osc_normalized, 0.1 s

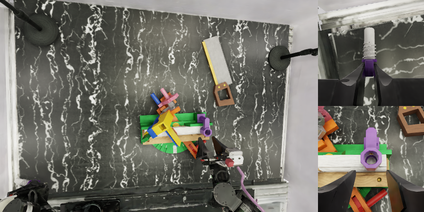R 297 -117 109, 89 4 -45, 5 -100 0, 50. L 146 487 69, 16 69 -70, 98 -20 3, 11. Camera 458 179 723, -6 -18 -98, 2 -98 18

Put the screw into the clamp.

[0.000, 0.000, 0.000, 0.000, 0.000, 0.000, -0.09, 0.041, -0.029, 0.016, -0.008, 0.001, -0.037, 1.00]
